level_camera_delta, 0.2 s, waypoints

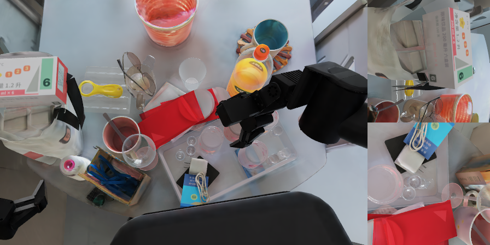R 106 767 169, -46 86 -19, -39 -1 92, 77. L -326 641 46, 9 60 80, 99 0 -11, 107. Camera 898, 0 97 23, 100 0 0

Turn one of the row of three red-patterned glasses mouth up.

R497503499500500500501 L500500500500500500501
